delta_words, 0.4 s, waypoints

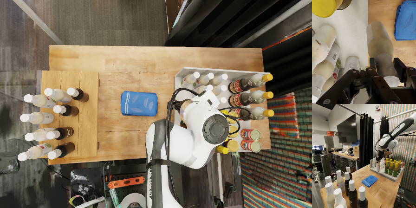R 197 707 69, 2 97 26, -100 1 4, 29. Camera 912, 13 99 9, 99 -14 0

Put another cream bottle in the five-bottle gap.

R right 92 up 19 near 33 ccw 1 tipleft 1 close 29
